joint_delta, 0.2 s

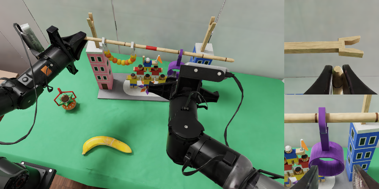R joints 61 78 -57 -73 56 93, 322 -109 312, 91 3 -42, 3 -100 0, 34. L joints -12 71 -34 13 -34 -102, 379 194 339, 94 -34 0, 0 1 100, 10. Camera 10 -66 724, 49 11 -86, 21 -98 0

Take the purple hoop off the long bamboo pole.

R508521482470523527501 L500500500500500500490
